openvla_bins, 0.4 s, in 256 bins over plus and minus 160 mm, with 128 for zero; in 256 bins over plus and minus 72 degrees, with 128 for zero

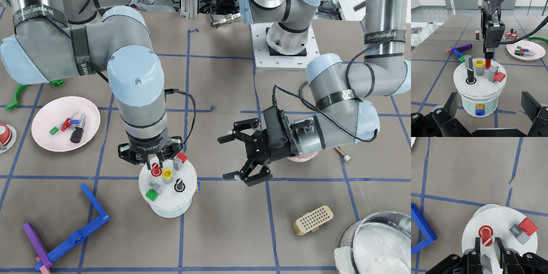R -117 60 683, -6 50 86, 98 -13 14, 24. L 35 50 679, -91 28 29, -11 -87 48, 88. Camera 801, 5 -50 -86

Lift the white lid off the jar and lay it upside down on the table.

128 129 128 128 128 128 68 128 128 128 128 128 128 255
